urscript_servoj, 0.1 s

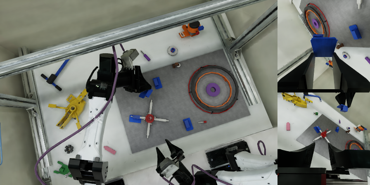R joints 92 78 39 2 64 16, 138 -5 151, 89 37 -26, 44 -83 34, 49. L joints -23 125 116 -48 52 -10, 394 -7 203, 1 -86 -51, 49 45 -74, 35. Camera 233 70 956, 18 -5 -98, -28 -96 0
servoj([1.6041, 1.3663, 0.6720, 0.0315, 1.1230, 0.2711]) # right
rq_move(110) # right
servoj([-0.4044, 2.1793, 2.0197, -0.8460, 0.9031, -0.1802]) # left
rq_move(151) # left

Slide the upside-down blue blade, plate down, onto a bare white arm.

servoj([1.5892, 1.3181, 0.6445, 0.0832, 1.1412, 0.3542]) # right
rq_move(111) # right
servoj([-0.4491, 2.0891, 1.9764, -0.8149, 0.9903, -0.3281]) # left
rq_move(255) # left
